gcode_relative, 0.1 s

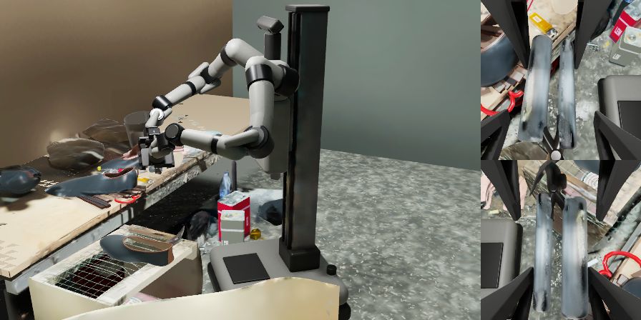R 463 -66 137, 0 69 -72, 100 -1 0, 47. L 462 0 142, -1 -71 -70, -100 1 0, 75. Base. Camera 591 1744 796, -23 -91 -34, -97 25 0

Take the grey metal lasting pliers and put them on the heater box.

T1 G91 G1 X-1.2 Y0.2 Z-0.5 A0.0 B0.3 C0.2 S3.5
T2 G91 G1 X0.7 Y0.3 Z-1.0 A0.0 B-0.2 C0.3 S34.1
